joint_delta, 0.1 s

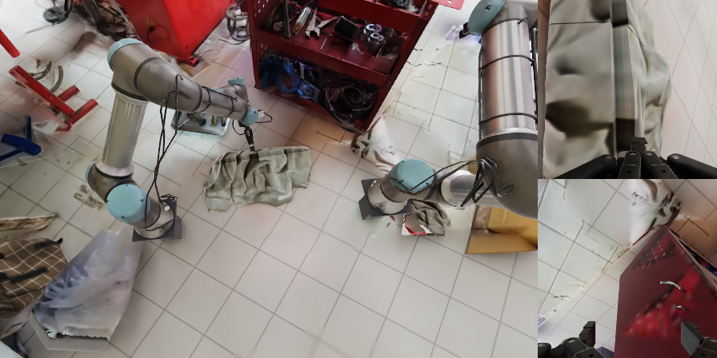R joints -108 -66 -107 -69 99 -17, 376 -688 622, 49 1 -87, -2 100 0, 88. L joints 42 -45 98 -115 -127 -132, 331 61 121, -70 -13 -70, -71 -2 71, 0. Camera -309 30 1194, 40 -3 -92, -10 -99 -1

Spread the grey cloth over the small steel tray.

L471496561424487468499
